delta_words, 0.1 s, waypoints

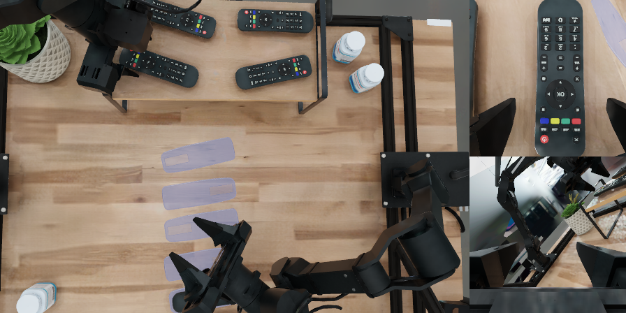R -22 643 -89, -74 -12 66, 43 66 61, 78. L -112 661 230, 45 88 -14, -30 0 -95, 67. Camera 851, 9 99 8, 100 -9 0

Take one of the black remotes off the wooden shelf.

R up 1 tipaway 0 open 1 L left 1 down 1 near 1 tipaway 0 open 1
